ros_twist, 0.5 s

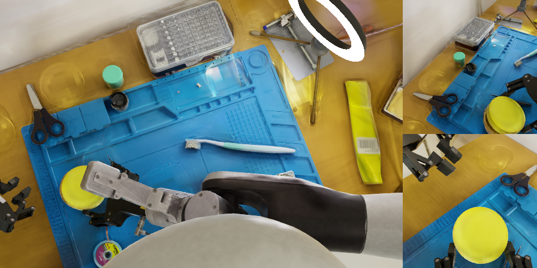R 329 86 49, 50 61 -61, 77 -63 1, 66. L 369 201 101, 38 -66 -64, -86 -50 1, 17. Camera 110 -8 1107, 23 -9 -97, -36 -93 0

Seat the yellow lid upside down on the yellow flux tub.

right_twist: {linear: {x: 0.012, y: 0.015, z: -0.003}, angular: {x: -0.09, y: 0.09, z: 0.00}}
right_gripper: {position: 0.059}
left_twist: {linear: {x: 0.000, y: 0.000, z: 0.000}, angular: {x: 0.00, y: 0.00, z: 0.00}}
left_gripper: {position: 0.018}
